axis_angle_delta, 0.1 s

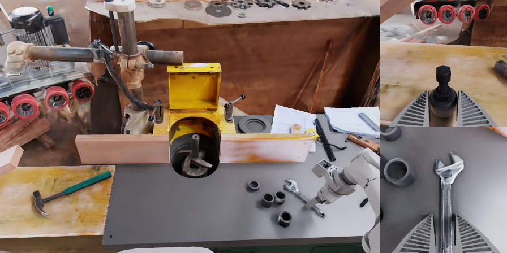R 546 -528 18, 24 17 -96, 55 -84 -1, 35. L 500 673 27, 86 11 -50, 13 -99 1, 49. Camera -116 -17 1030, 74 -4 -67, -5 -100 1

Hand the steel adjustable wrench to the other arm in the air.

right position: 0.2 -0.2 0.1; rotation: -0.26 -0.77 -0.58 0.5; gripper: 3.5
left rotation: 0.80 -0.61 -0.03 0.1; gripper: 3.3
